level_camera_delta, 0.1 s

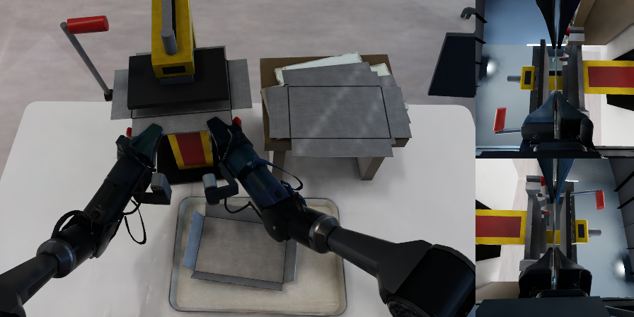R -61 628 420, -56 1 83, -1 -100 0, 2. L -172 629 407, 42 -1 91, 1 100 1, 2. Camera 878, -3 87 49, 100 3 0

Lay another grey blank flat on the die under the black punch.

R497507500500500501498 L498507500501500501498
